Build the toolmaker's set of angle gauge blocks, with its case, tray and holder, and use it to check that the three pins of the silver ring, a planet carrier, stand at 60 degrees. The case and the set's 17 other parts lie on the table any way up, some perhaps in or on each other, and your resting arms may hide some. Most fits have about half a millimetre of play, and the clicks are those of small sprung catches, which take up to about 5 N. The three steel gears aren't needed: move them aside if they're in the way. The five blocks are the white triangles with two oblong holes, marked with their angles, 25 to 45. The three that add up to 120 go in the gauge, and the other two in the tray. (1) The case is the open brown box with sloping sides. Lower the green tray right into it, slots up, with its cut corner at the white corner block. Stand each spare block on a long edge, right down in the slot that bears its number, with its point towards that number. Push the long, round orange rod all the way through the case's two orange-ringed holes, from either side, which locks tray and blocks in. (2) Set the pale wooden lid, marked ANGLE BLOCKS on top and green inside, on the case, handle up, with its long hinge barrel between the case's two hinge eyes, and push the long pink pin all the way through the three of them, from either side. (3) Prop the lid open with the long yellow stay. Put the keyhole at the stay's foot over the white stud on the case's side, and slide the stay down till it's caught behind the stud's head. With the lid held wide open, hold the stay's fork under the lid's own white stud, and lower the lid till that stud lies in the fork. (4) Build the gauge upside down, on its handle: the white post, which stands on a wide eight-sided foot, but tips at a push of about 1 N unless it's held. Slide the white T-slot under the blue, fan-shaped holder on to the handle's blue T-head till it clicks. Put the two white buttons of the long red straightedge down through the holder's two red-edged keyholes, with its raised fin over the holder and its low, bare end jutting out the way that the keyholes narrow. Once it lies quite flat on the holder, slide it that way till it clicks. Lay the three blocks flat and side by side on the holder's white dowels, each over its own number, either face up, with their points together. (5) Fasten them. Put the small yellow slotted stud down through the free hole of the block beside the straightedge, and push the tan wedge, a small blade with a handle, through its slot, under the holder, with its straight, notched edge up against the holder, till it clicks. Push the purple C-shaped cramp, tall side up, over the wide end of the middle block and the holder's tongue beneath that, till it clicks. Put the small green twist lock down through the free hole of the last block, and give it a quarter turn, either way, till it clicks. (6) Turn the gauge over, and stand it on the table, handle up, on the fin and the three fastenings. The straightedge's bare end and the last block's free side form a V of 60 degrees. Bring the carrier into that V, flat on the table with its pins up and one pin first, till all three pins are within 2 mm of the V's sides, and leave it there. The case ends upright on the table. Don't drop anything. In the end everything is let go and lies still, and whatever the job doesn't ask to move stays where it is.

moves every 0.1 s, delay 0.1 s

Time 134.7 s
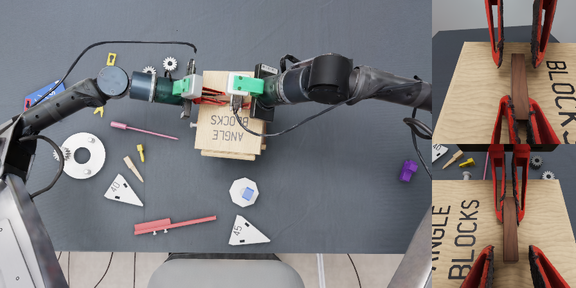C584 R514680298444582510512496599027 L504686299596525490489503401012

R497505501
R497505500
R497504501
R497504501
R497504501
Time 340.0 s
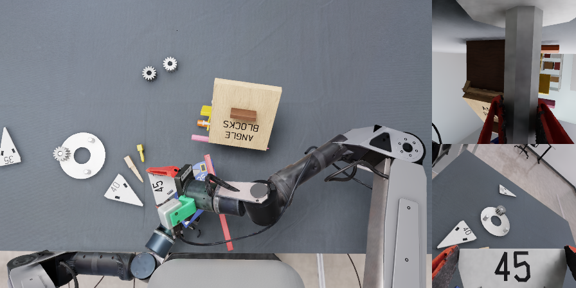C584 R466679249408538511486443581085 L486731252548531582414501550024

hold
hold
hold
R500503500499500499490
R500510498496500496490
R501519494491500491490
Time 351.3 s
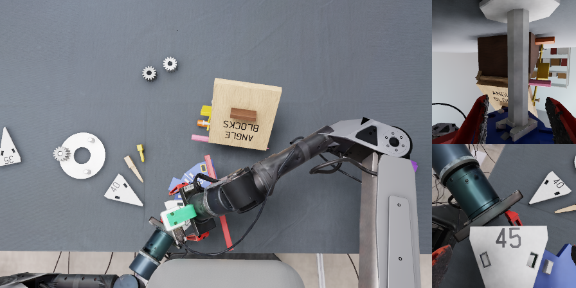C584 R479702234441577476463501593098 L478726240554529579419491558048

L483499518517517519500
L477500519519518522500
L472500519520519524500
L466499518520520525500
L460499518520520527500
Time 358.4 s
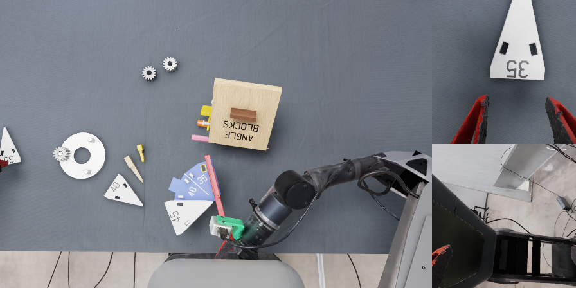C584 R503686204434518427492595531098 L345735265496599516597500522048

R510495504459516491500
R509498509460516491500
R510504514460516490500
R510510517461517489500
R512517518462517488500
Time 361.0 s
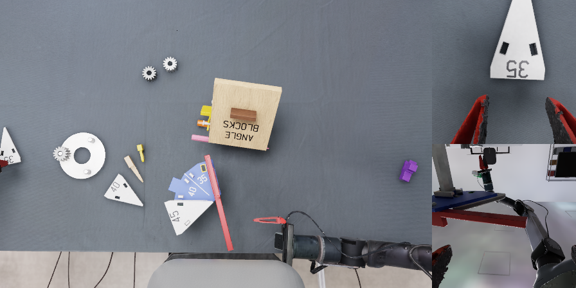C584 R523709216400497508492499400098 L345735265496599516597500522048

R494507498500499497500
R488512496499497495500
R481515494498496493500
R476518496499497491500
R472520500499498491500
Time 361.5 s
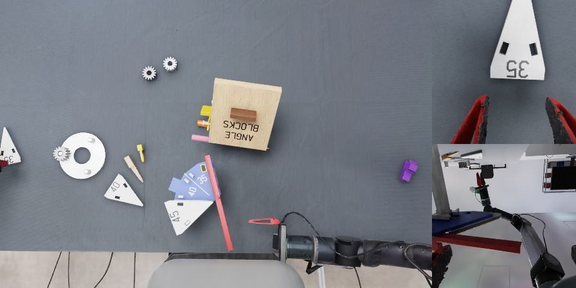C584 R519719215401512505495497400098 L345735265496599516597500522048

R469519504499500491500
R467517511500503490500
R467514519502506491500
R467507524502509493500
R469503529502512494500
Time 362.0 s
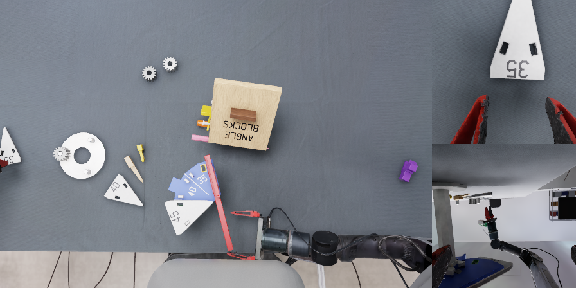C584 R507731222407534513485497401098 L345735265496599516597500522048

R471495531503514497500
R473489532502515500500
R476485532502516502500
R480482529502515504500
R484481523502512505500
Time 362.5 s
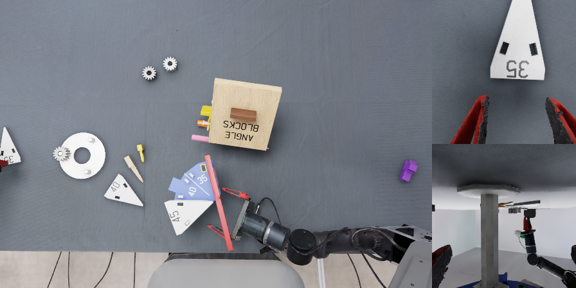C584 R498731239416537540457500410098 L345735265496599516597500522048

R488484517501509504500
R492488510501505503500
R494491504
R496494501
R497496500
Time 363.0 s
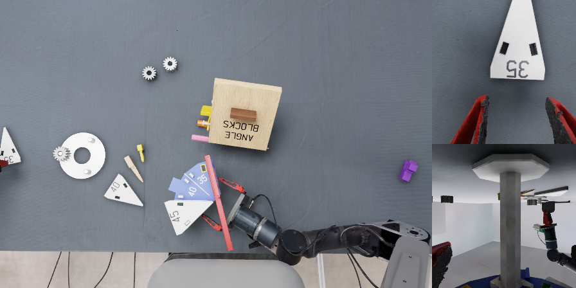C584 R495727244419534548449500414098 L345735265496599516597500522048

R498496500
R498496500
R498496500
R498496500
R499498501
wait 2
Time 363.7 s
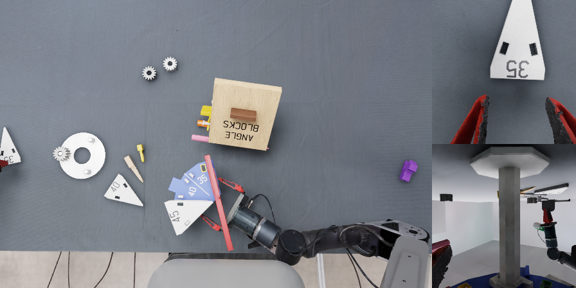C584 R495726244419534548449500414098 L345735265496599516597500522048

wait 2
R496503502500500500460
R492505505500501499460
R490505506500501499464
R490504506500500500483
R491504505500500500494
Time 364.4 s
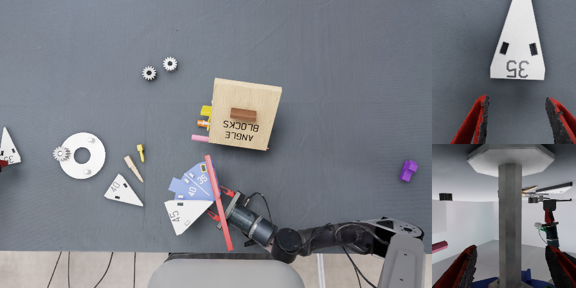C584 R492727245419533549448500414049 L345735265496599516597500522048

R492505505
R492504504
R493503503
R493503503
R494504503
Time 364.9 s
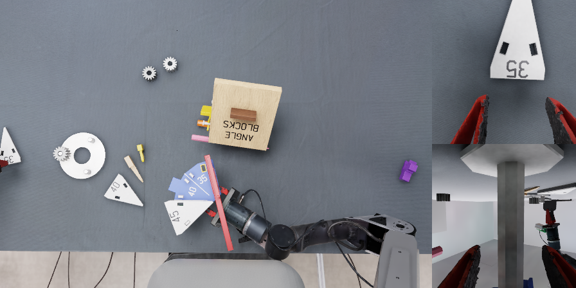C584 R488728247419533549448500414049 L345735265496599516597500522048

R495504503
R495503503
R497503502
R497503502
R498504502
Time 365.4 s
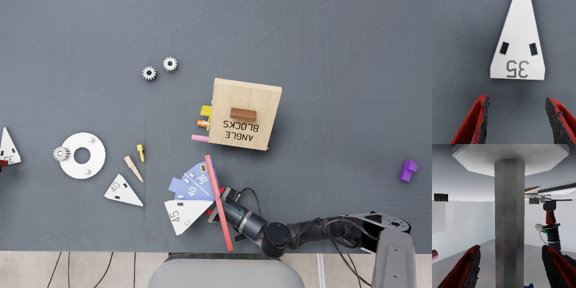C584 R486728248419533549448500414049 L345735265496599516597500522048

R497504502
R497503502
R497503502
R498503502
R498503502
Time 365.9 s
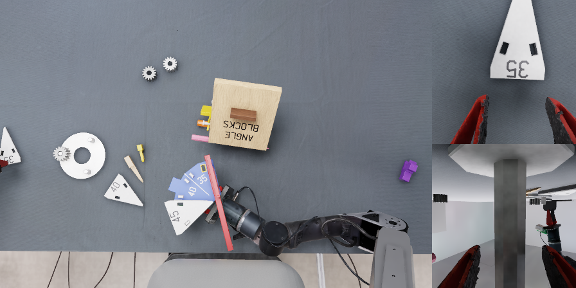C584 R485729249419533549448500414049 L345735265496599516597500522048

R498503502
R498503502
R498503501
R498503501
R498504502
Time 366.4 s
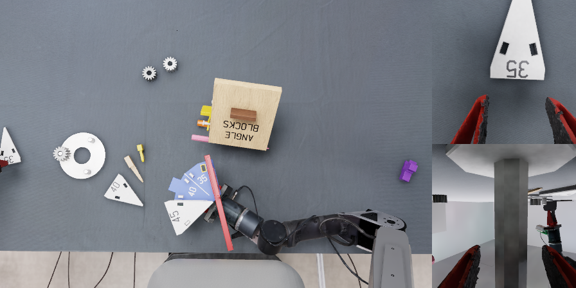C584 R484729250419533549448500414049 L345735265496599516597500522048

R498504502
R498503502
R498503501
R499503501
R500503501499500500460
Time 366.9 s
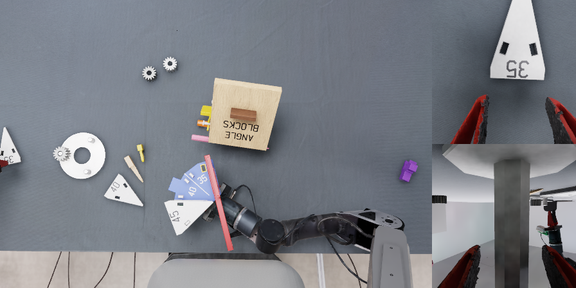C584 R483730250419533549448501414049 L345735265496599516597500522048

R500503501499500500460
R500503501500500500466
R500502500500500500477
R501502500500500500477
R501502500500500500477
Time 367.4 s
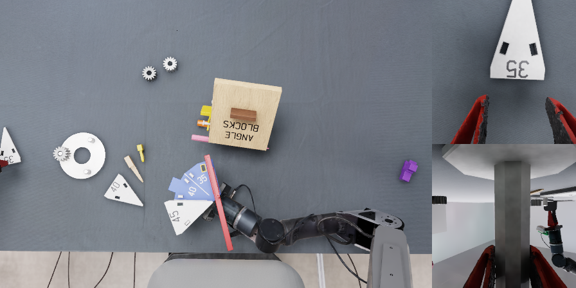C584 R483730250419533549448500414024 L345735265496599516597500522048

hold
hold
hold
hold
L500504501500501500537
L500508501500501500537
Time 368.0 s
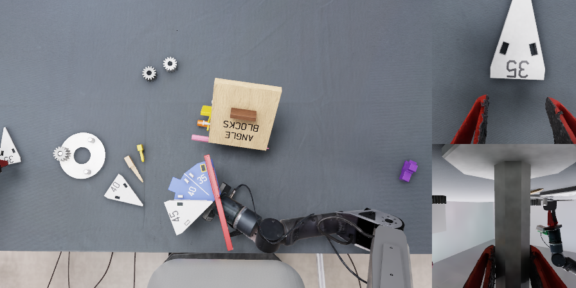C584 R483730250419532549448500414024 L345735265496599516597500522062

L501510502500501500522
L501511501
L500507501
L500506500
L500507501
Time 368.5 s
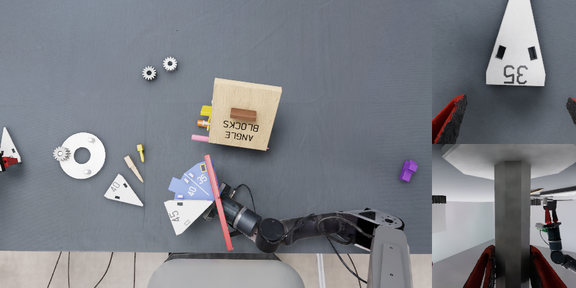C584 R483730250419532549448500414024 L345739266496599517598500522084

L500508501
L500507501500501500500
L500506501
L499506500
L500505500
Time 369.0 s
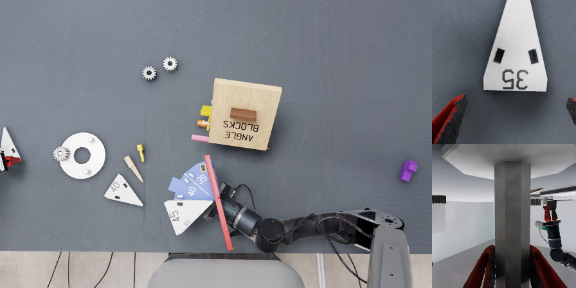C584 R483730250419532549448500414024 L345741267497599517598500521084

L500505501
L499504501
L500504500
L500504500
L499504500
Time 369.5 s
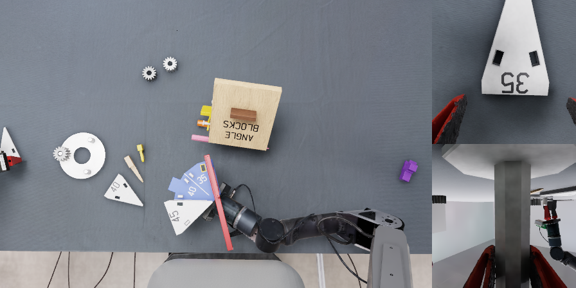C584 R483730250419532549448500414024 L346743267497599517598500521084

L499503501
L499503500
L500503500
L500503500
L500503500
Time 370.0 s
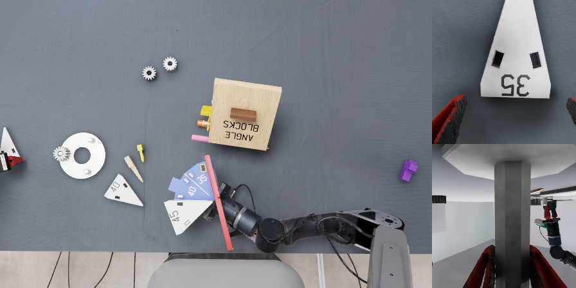C584 R483730250419532549448500414024 L346744267497599517598500521084

L499503500
L499503500
L499504500
L499504501
L499503500
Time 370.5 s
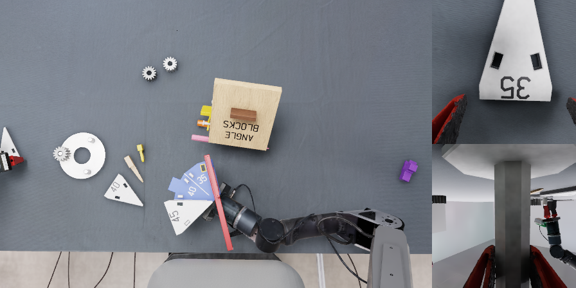C584 R483730250419532549448500414024 L345745267497599517598500521084

hold
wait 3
L499502500
L499504500
L499505500
L500505500
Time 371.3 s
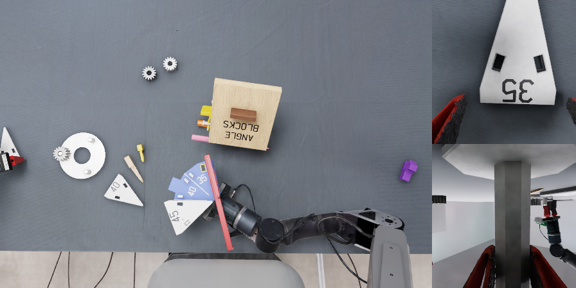C584 R483730250419532549448500414024 L345747267496599517598500521084

L500505500
L500505501
L500504501
L500504501
L501503500500501500460
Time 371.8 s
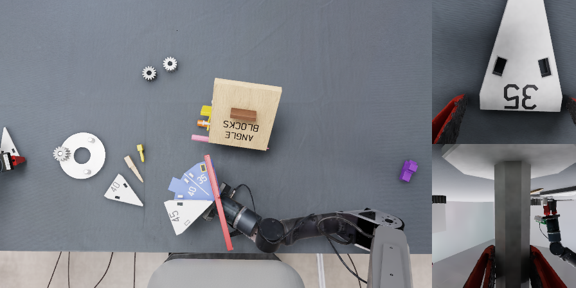C584 R483730250419532549448500414024 L345749268496598517598500521084

L501501500500500500460
L501500500500500500460
L500500500500500500460
L500500500500500500460
L501500500500500500460
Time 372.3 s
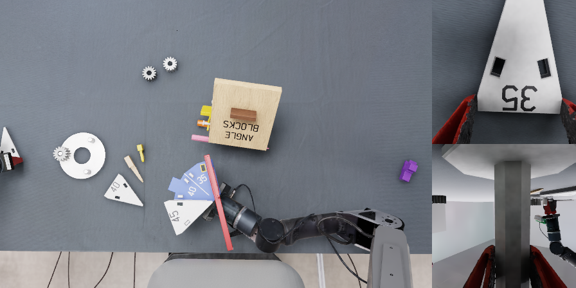C584 R483730250419532549448500414024 L345749268496598517598500520067

L501498500
L500496500
L500494500
L500494500
L499490499
L498485500
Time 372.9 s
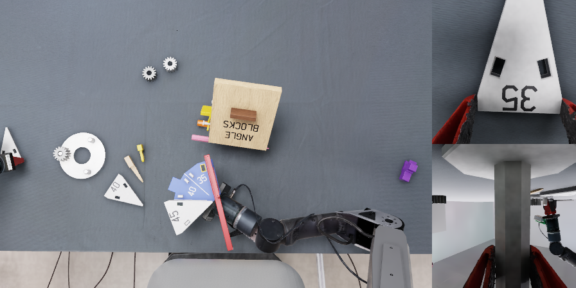C584 R483730250419532549449500414024 L346748268497599516598500519067

L497482500
L496481500
L496481500
L497481501
L498487501
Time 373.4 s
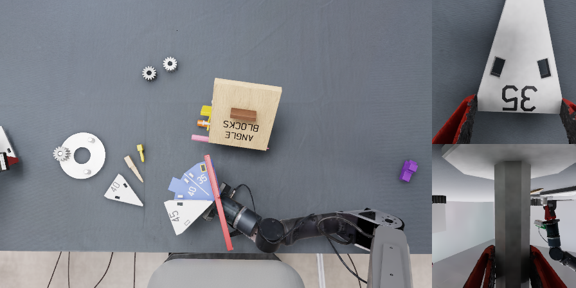C584 R483730250419532549449500414024 L345741268496599516598501519067

L498493501
L498497499
L499498499
L499497499
L499498499
L498498500
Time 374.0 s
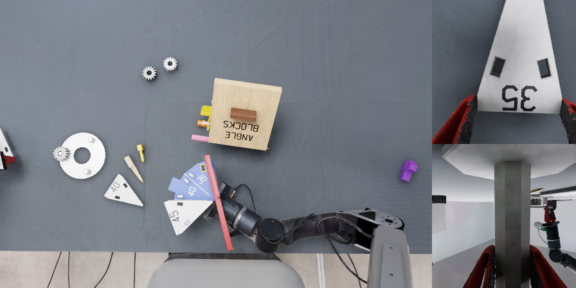C584 R483730250419532549449500414024 L345740268496599517598501519067

hold
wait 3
L509499504500503498490
L533496514499511495490
L567490528499523492490
L601482539500536489490
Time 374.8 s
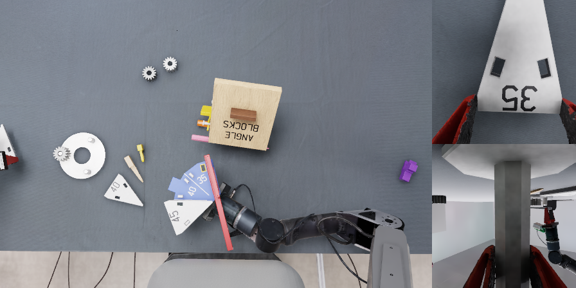C584 R483730250419532549449500414024 L355737270503599514600496507067

L623471540500546487490
L629460530501552488490
L626451517502556489490
L614447502502556492490
L595449491503553495490
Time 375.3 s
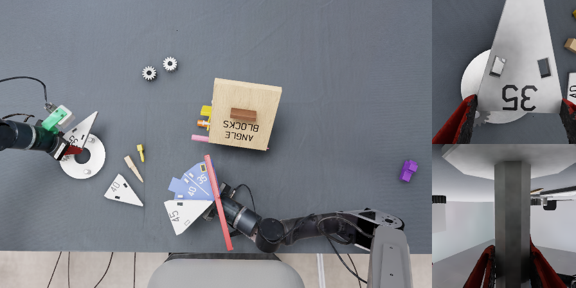C584 R483730250419532549449500414024 L412719278528596496566478428067

L574456485503547497490
L552466485503536498490
L531479490502523499490
L514491496501510500490
L505498500
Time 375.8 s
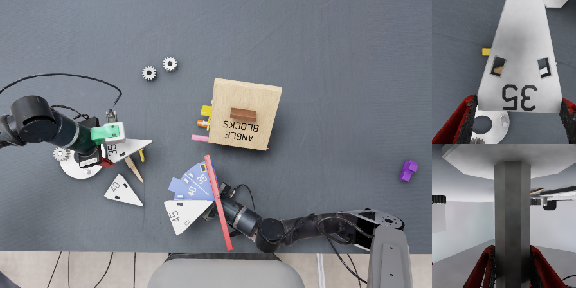C584 R483730250419532549449500414024 L434705272526595485519479404067

L502500500
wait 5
L508500501501505500490
L525500503504518500490
L549500503507534500490
L571500501509546499490
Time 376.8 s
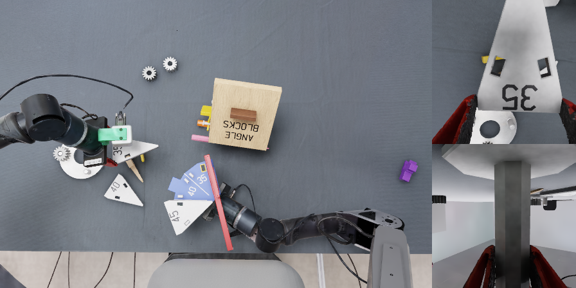C584 R483730250419532549449500414024 L442705273522596484496484401067

L585500496509554499490
L588499490510555499490
L583498484509551499490
L567498482507542499490
L544498486504527499490
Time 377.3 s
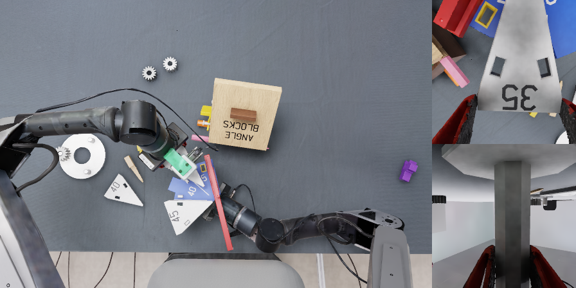C584 R483730250419532549449500414024 L479705268510598485421499439067

L520499493502511500490
L505500499
hold
hold
hold
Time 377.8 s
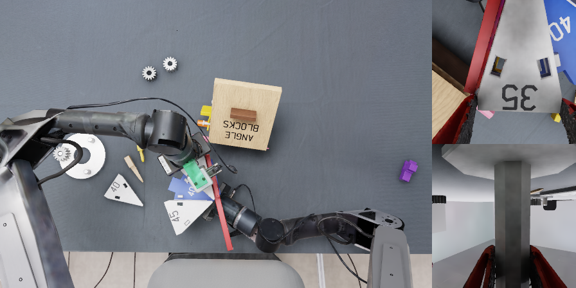C584 R483730250419532549449500414024 L483704266509599486415500447067

L499501501
L498502501
L498503500
L499503500
L499503500
L498503500501499500490
L498503500
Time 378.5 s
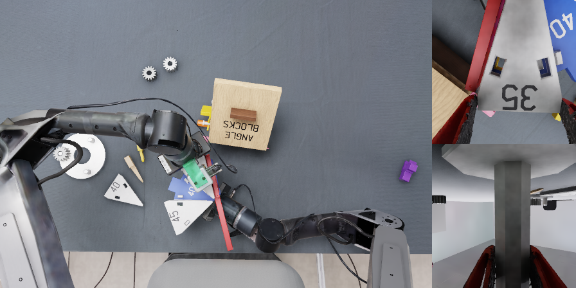C584 R483730250419532549449500414024 L483705267509599487415501448067

L498503499
L499504500
L498504500
L498504500
L498504500501499500490
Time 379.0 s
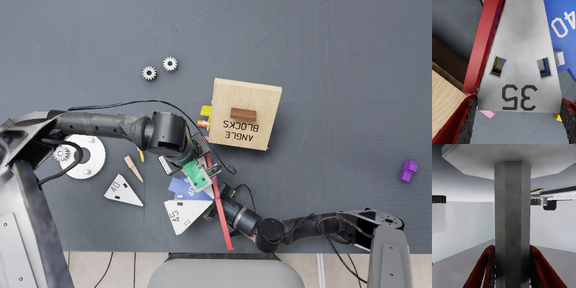C584 R483730250419532549449500414024 L483706267509599488415501448067

L498503500
L499502499
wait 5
L499501501
L499502502
hold
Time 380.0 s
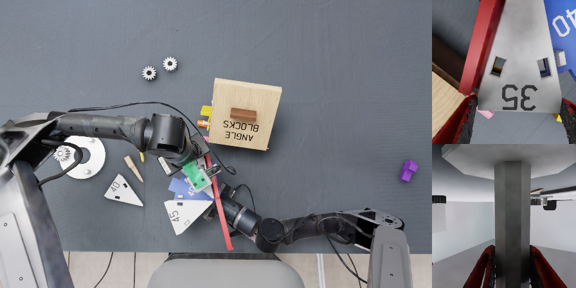C584 R483730250419532549449500414024 L483707267509599489415502447067

L500502500499501499490
L500502500
L499502501
L500502501
L501502500
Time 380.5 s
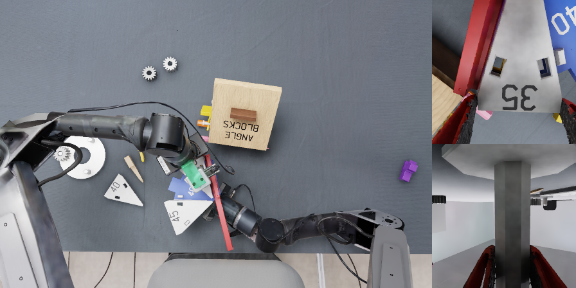C584 R483730250419532549449500414024 L482708267509599488415501447067

L501503500
L501502500
L501502501
L501502501
L502503500
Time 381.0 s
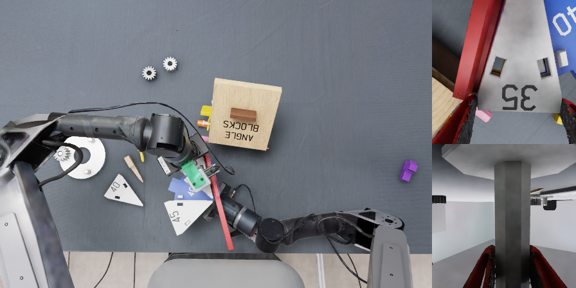C584 R483730250419532549449500414024 L482709267509599488415501447067

L501502500
L502502500
L502502500
L501503500
L501502500
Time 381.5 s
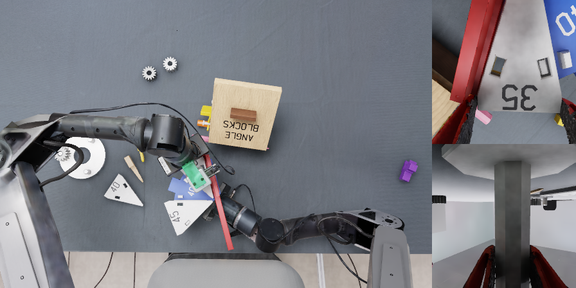C584 R483730250419532549449500414024 L483710267510599488415502447067

hold
hold
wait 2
L501500500500500500523
L501500500500500500523
L500500500500500500519
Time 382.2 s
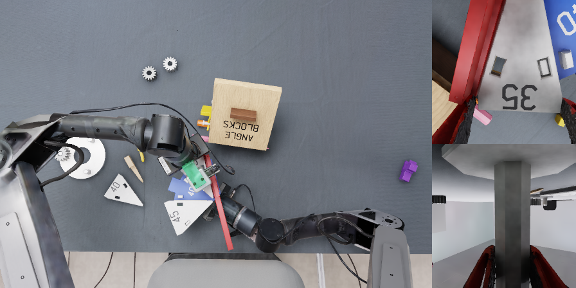C584 R483730250419532549449500414024 L483710267510599488415502447086

hold
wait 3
L500495501
L499491502
L498489502
L498487502
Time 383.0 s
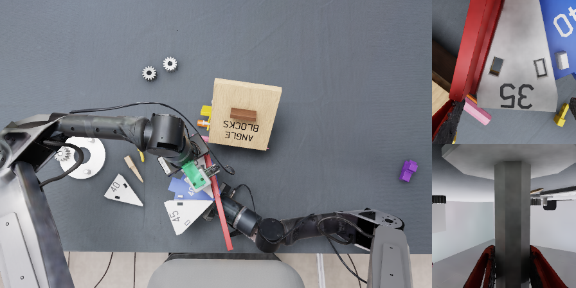C584 R483730250419532549449500414024 L482708267509599487415501447088

L498486502
L498484504
L498483505
L498485504
L499491504
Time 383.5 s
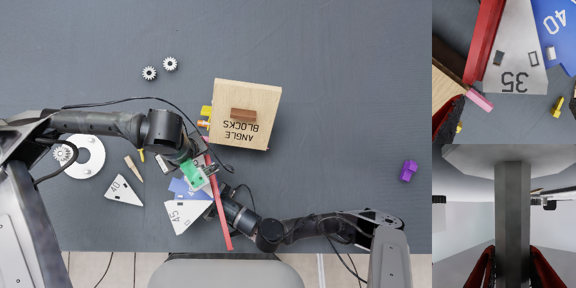C584 R483730250419532549449500414024 L482702267509599487415501448088

L499496502
L499498501
hold
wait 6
L496503501500499499500
L485512502499496498500
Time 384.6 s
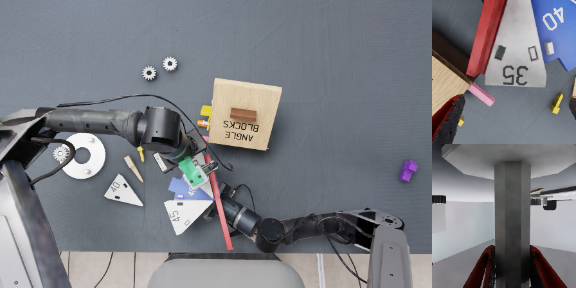C584 R483730250419532549449500414024 L481701268510599488415502447088

L468524503499491497500
L450537500498487497500
L435545493497485497500
L424550485497483498500
L417551476496481500500
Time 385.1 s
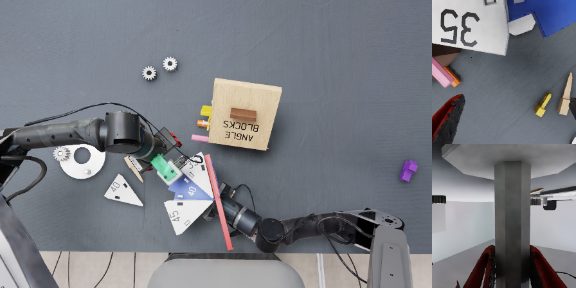C584 R483730250419532549449500414024 L459716269518598490427507432088

L416548468496482503500
L421541462497484504500
L431532460498487504500
L445523465498490504500
L464514475498493504500
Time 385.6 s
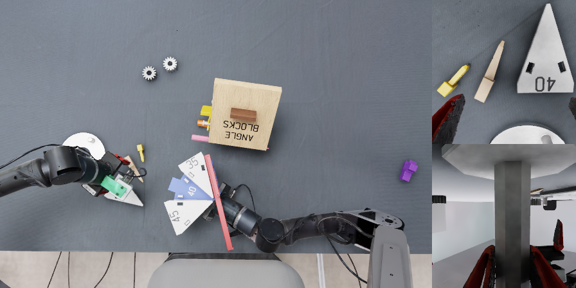C584 R483730250419532549449500414024 L425733254516598492444502417088

L484506487499497502500
L497502495
L501501499
L501501499
L502501499
L502501499
hold
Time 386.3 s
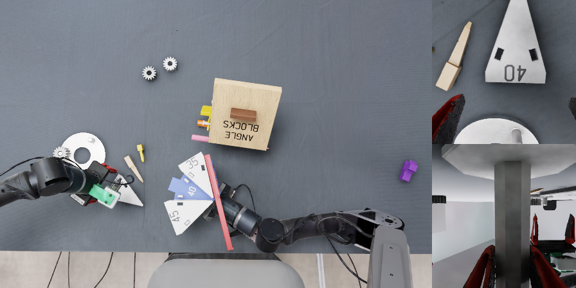C584 R483730250419532549449500414024 L422735251514599491446500416088

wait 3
L500505500499500500506
L501509500499500500506
L502511500
L502510500
L502509500
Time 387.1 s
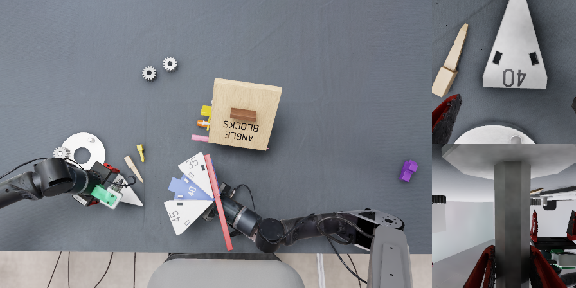C584 R483730250419532549449500414024 L422738251514599490446500416094

L501508500
L501508501
L501507501
L501506501
L501505500
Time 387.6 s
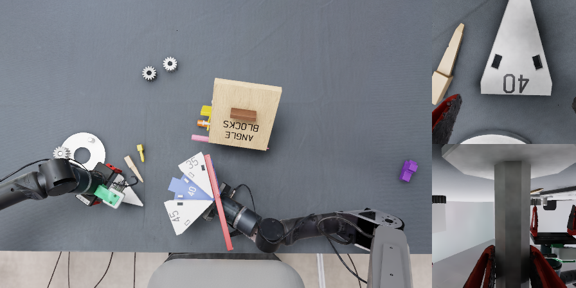C584 R483730250419532549449500414024 L423741251514598490446499416094

L501505501
L501504501
L501504501
L500504501
L500504501
